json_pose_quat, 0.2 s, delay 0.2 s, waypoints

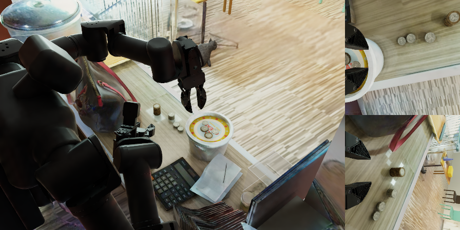R 355 76 68, 67 55 -50, 64 -77 0, 39. L 513 -23 152, 10 -10 -99, 96 -25 12, 31. Camera -88 -688 936, 44 59 -68, 79 -61 -1
{"right": {"position": [0.355, 0.076, 0.068], "rotation": [0.170, -0.814, -0.294, -0.471], "gripper": 0.039}, "left": {"position": [0.513, -0.023, 0.152], "rotation": [0.071, 0.791, 0.608, 0.008], "gripper": 0.031}}

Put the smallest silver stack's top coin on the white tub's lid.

{"right": {"gripper": 0.040}, "left": {"position": [0.507, 0.016, 0.170], "rotation": [0.072, 0.792, 0.607, 0.009]}}
